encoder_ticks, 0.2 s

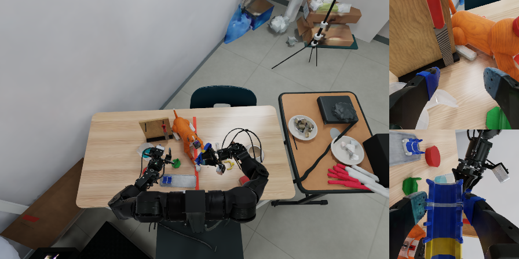R joints 42 30 -68 47 -42 -19 76, 265 -21 166, -17 95 -25, 14 28 95, 38. L joints -10 -46 49 83 -44 14 -9, 359 165 134, 90 -25 -37, -31 -95 -11, 48. Camera -122 -6 1276, 46 1 -89, -2 -100 -1
2528,2389,1274,2583,1569,1833,2912,38,1931,1521,2606,2994,1553,2212,1945,48

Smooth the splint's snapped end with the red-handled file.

2528,2389,1274,2583,1569,1833,2912,0,1919,1590,2583,3000,1544,2318,1972,48
